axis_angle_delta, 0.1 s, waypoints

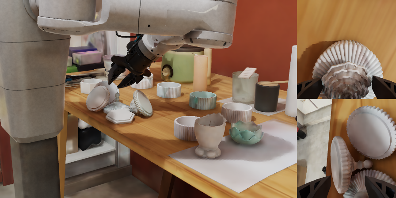R 274 69 88, -34 62 -70, 91 1 -42, 37. L 537 289 78, -2 0 -100, -92 -39 2, 63. Camera -332 -934 377, 57 78 -27, 81 -59 1

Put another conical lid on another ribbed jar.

right position: -1.1 1.5 -1.6; rotation: -0.51 0.44 0.74 0.7; gripper: 3.7
left position: 0.0 0.1 2.9; rotation: 0.04 -0.29 0.96 0.7; gripper: 6.6
